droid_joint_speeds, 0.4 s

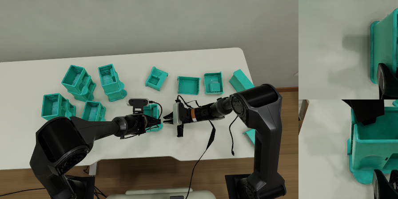R joints 18 131 -47 -77 -56 10, 274 -39 58, 2 86 -51, 100 -2 0, 13. L joints -50 112 -53 43 27 -87, 271 68 70, 34 -1 -94, -4 -100 0, 2. Camera 25 8 852, 40 3 -91, -1 -100 -4

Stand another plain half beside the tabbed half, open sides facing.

[0.00, 0.00, 0.00, 0.00, 0.00, 0.00, 0.88, -0.01, 0.01, -0.01, -0.01, 0.01, 0.00, 1.00]
